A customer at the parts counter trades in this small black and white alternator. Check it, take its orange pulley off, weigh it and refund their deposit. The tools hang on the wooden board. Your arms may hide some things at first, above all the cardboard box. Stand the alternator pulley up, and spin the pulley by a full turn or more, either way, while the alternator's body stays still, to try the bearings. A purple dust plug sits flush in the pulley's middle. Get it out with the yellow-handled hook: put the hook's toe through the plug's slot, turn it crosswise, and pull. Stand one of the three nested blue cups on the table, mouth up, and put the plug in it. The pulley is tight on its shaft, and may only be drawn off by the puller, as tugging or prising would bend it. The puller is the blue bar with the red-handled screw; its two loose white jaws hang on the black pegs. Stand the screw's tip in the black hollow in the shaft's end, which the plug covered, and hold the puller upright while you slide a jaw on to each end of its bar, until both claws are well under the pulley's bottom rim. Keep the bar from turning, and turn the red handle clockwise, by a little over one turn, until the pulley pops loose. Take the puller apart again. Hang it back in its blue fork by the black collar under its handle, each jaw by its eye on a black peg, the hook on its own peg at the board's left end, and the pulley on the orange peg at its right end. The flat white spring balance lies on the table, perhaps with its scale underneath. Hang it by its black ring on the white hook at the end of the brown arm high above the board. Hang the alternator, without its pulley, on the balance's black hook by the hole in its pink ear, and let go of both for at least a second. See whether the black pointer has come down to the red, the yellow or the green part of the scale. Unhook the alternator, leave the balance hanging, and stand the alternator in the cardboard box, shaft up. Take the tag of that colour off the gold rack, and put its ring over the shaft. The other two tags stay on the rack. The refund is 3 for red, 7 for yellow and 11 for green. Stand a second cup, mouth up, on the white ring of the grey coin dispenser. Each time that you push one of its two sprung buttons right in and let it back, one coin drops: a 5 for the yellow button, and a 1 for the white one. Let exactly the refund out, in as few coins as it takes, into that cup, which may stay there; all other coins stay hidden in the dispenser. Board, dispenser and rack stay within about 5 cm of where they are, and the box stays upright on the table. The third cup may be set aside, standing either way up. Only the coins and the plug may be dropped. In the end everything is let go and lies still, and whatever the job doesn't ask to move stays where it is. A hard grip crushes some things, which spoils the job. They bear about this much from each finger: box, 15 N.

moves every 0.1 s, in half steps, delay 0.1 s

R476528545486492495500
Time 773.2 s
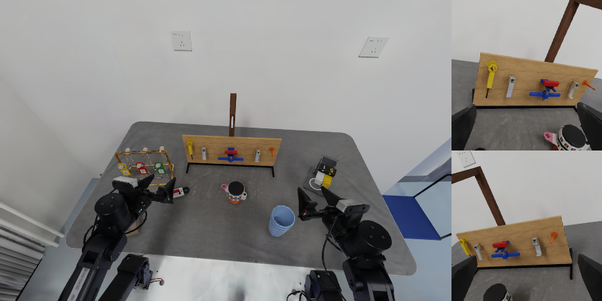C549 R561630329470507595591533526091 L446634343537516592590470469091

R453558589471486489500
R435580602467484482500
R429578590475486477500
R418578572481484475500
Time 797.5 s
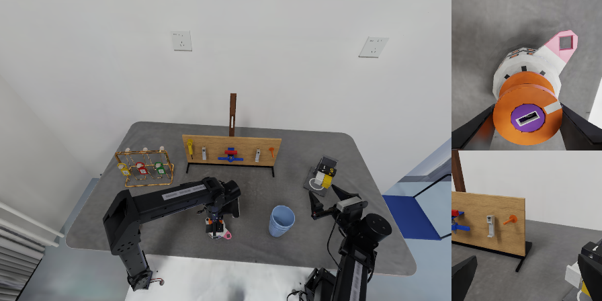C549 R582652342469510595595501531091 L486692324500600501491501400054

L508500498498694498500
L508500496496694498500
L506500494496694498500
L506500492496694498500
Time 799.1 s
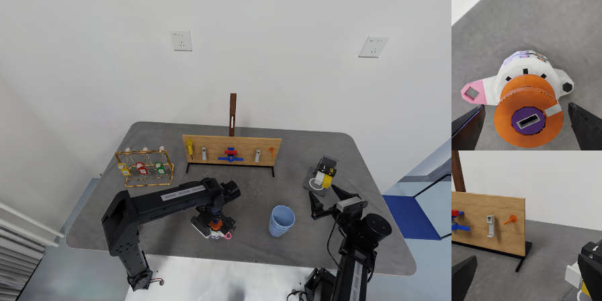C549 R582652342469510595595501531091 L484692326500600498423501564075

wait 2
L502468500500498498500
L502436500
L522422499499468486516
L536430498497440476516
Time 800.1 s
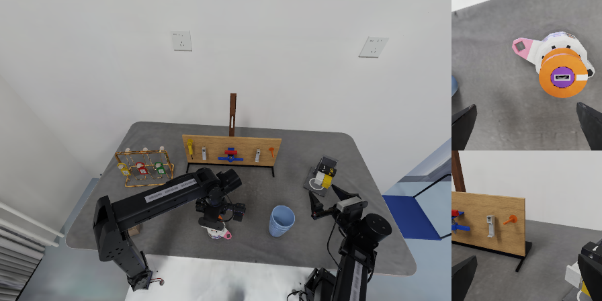C549 R582652342469510595595501531091 L494675326522597500405522523090

L568482502474418457500
L570482502470418456500
L572486504464422456500
L574486504460424454500
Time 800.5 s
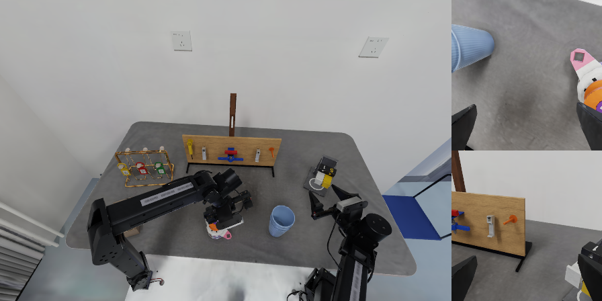C549 R582652342469510595595501531091 L505673325544590503415543471090

L576488504453428452500
L578486504451430450500
L578484506445436451500
L578482506441440451500
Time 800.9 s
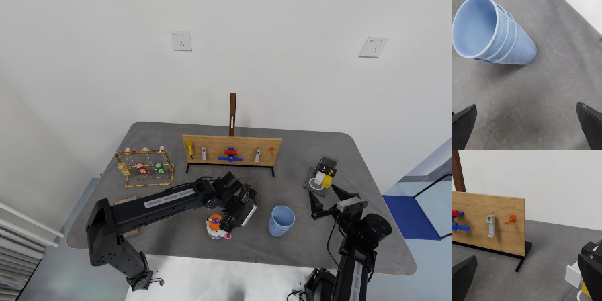C549 R582652342469510595595501531091 L518672325564577504449546427090

L576480506437446453500
L574482504438452455500
L564478503444462461500
L554478503452470468500
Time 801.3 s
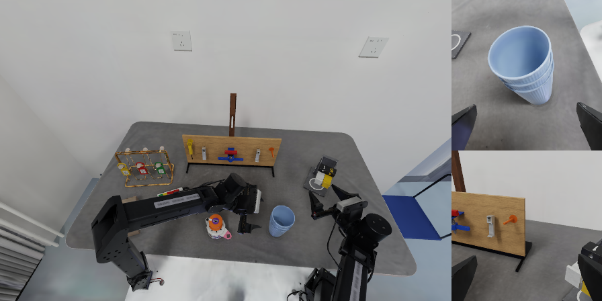C549 R582652342469510595595501531091 L531671325580560502487522403090

L540478504467480476500
L528484503479488483500
L518488503489494489500
L512490503496498492500
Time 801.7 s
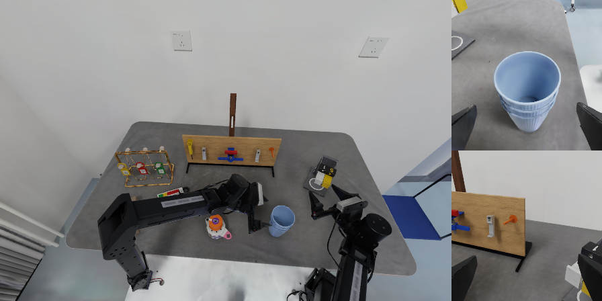C549 R582652342469510595595501531091 L536668326586551501500502400090

L508492502
L508492504
L508492504
L508492504
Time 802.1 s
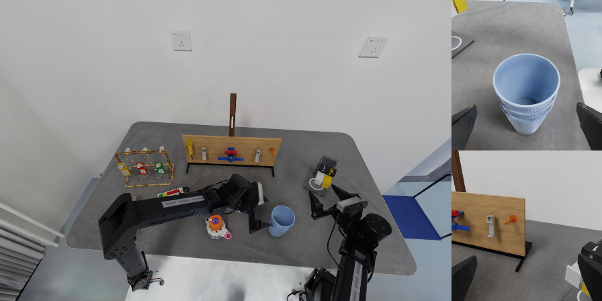C549 R582652342469510595595501531091 L537668325586550501501500400090

L506492504
L504496502
hold
hold
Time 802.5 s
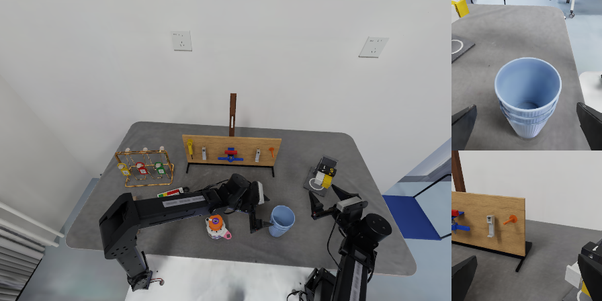C549 R582652342469510595595501531091 L538667326587549501501501400090

hold
hold
L520510499
L542520498
L548528497
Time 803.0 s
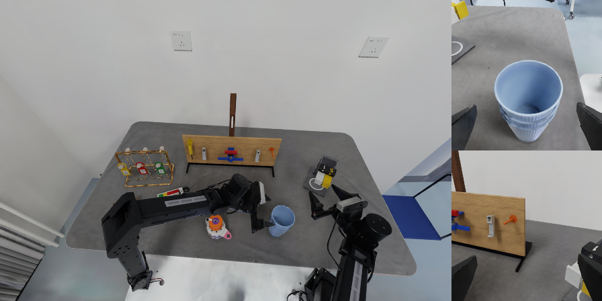C549 R582652342469510595595501531091 L539668326588548501501501400090

L544524502
L538518504
L534516504
L530518502
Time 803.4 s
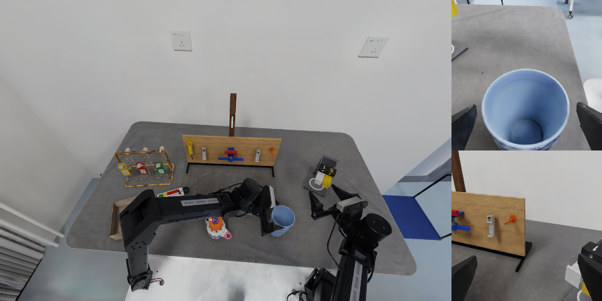C549 R582652342469510595595501531091 L548673325587548500500500400090

L530518502
L518510503502498500483
L506504504502498500483
L502500506502496500490
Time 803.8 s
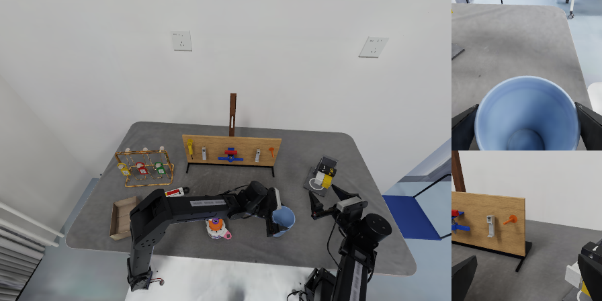C549 R582652342469510595595501531091 L553676325587549500500500400084

L502500504502498500491
L500500504502498500491
L500500504
hold
hold
